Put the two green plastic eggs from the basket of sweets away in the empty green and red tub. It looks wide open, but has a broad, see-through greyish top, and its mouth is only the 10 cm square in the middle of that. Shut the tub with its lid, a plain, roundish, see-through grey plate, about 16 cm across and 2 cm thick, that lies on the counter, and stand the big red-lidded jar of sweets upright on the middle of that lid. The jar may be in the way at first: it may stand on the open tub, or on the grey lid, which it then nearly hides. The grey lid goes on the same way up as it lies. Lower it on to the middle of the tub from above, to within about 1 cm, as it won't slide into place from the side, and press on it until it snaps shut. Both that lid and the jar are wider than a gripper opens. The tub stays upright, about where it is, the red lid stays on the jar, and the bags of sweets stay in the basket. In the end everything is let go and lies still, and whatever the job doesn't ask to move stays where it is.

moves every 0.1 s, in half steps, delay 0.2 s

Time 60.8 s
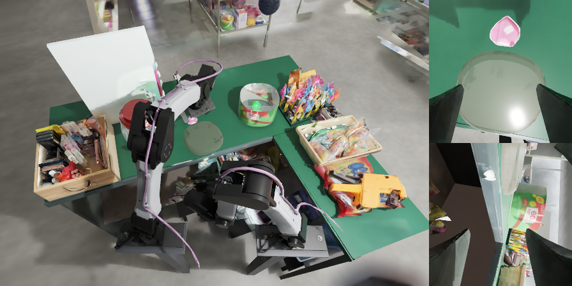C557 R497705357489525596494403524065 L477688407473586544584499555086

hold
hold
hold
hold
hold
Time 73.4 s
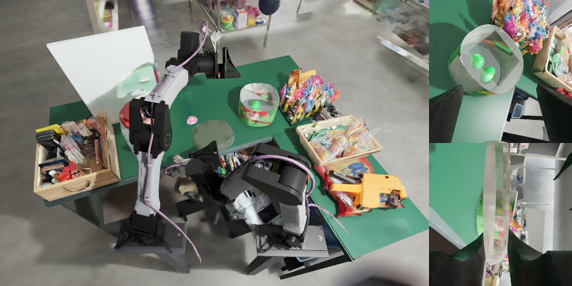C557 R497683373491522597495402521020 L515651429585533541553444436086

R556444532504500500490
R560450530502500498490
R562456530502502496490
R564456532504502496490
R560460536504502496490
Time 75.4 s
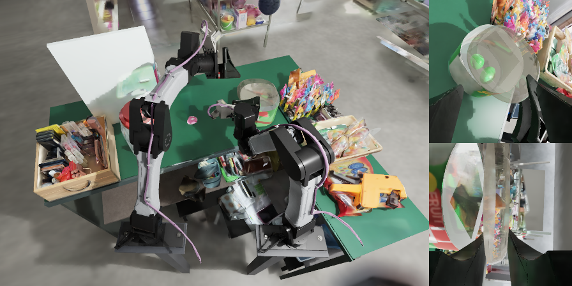C557 R539670415517513598502401513020 L515651429585533541553444436086

R503488518504500496490
R503486518506500496490
R501488518506500496490
R503492520504500496490
R505490518504500496490
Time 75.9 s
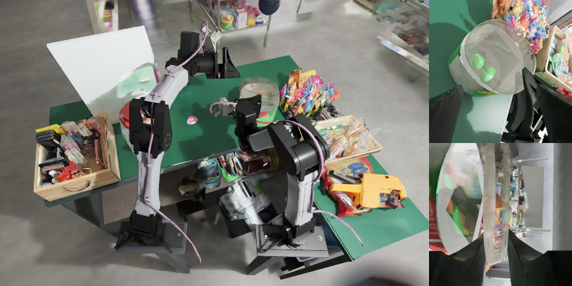C557 R541671418519511598502401511020 L515651429585533541553444436086

R501484514506500496490
R497482512506498496490
R495484508504498496490
R495482508
R495482508
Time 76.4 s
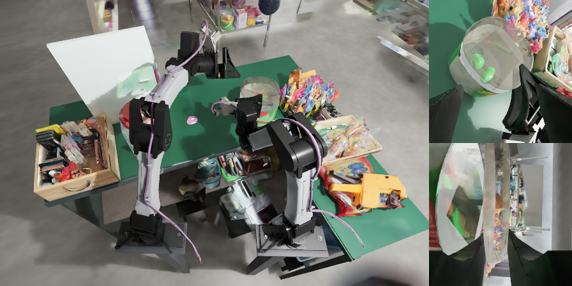C557 R542672420519511597501401511020 L515651429585533541553444436086

R495482508
R496486506
R498492502
R500496502
hold
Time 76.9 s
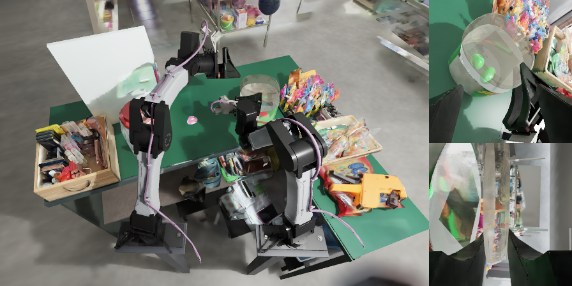C557 R542670421519510598500400510020 L515651429585533541553444436086

hold
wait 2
R502508494
R507516488
R507528486
R509544485494500498490
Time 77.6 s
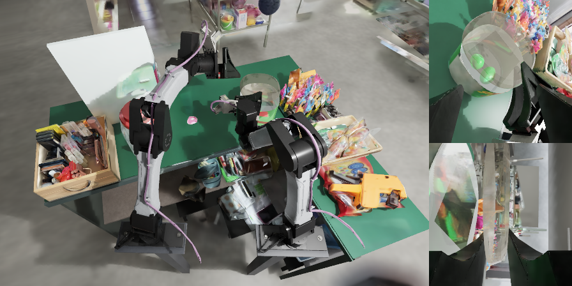C557 R541669421519508598501400508020 L515651429585533541553444436086

R509550483490500495490
R509550483488500495490
R507544484490500495490
R505542486492500497490
R505546486492500497490
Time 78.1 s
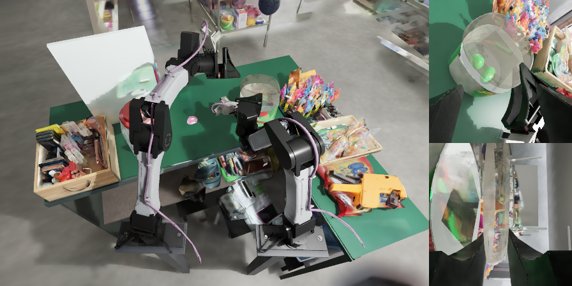C557 R542671421519506598501400506020 L515651429585533541553444436086

R505548484490500497490
R505542484490500497490
R505534484492500497490
R505526486494500498490
R505528484492500497490
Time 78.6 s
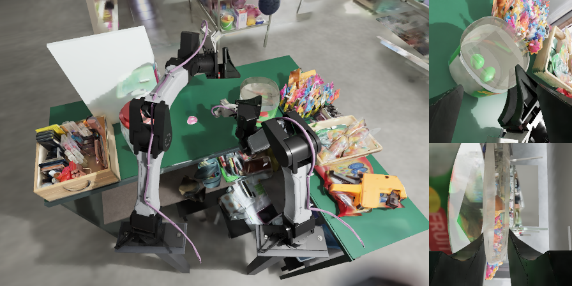C557 R542674421519506598501400506020 L515651429585533541553444436086

R505528484492500497490
R505528484492500497490
R505520490494500498490
R502512494
R500506496
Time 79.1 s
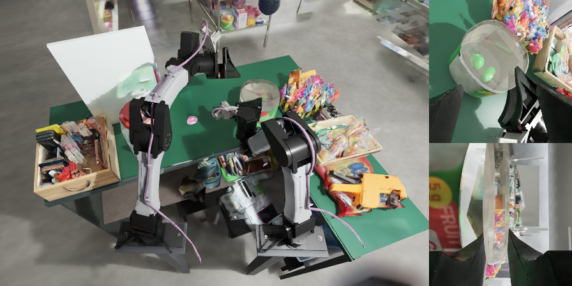C557 R543677420519508598500400508020 L515651429585533541553444436086

R500504498
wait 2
R500500500500500500514
R500496502500500500510
R500494502500500500508
R498498500
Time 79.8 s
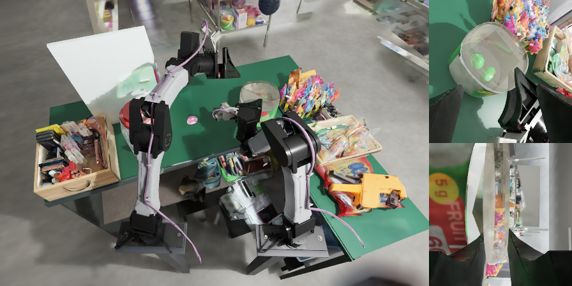C557 R543677419519508598500400508025 L515651429585533541553444436086

R498498496
R497498490
R494502476
R493504461
R489506449
R486506445
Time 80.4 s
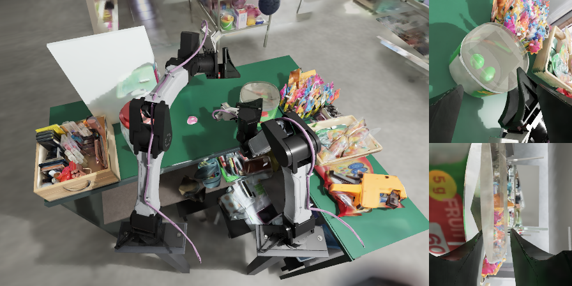C557 R543677418519508598500400508028 L515651429585533541553444436086

R489504457
R491498461
R492494463
R493492461
R494480470
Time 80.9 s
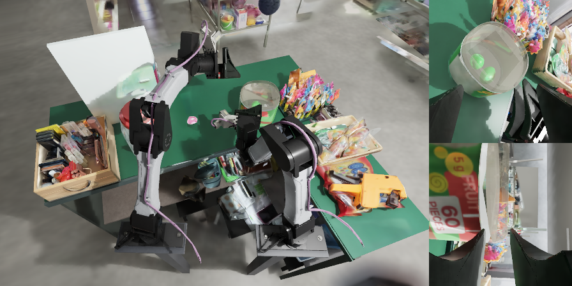C557 R541679410518509598498400509028 L515651429585533541553444436086

R494466476508504507500
R495462484508504507500
R493464483508504507500
R493464481508504507500
R494466478508502507500
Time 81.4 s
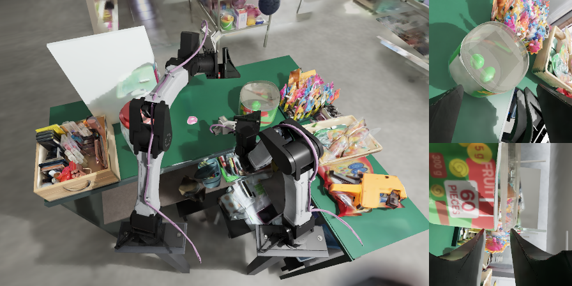C557 R540681405518511598497401512028 L515651429585533541553444436086

R495468482508502507500
R497470488508502507500
R497470492507504509500
R494470494507502509500
R494468494507502509500
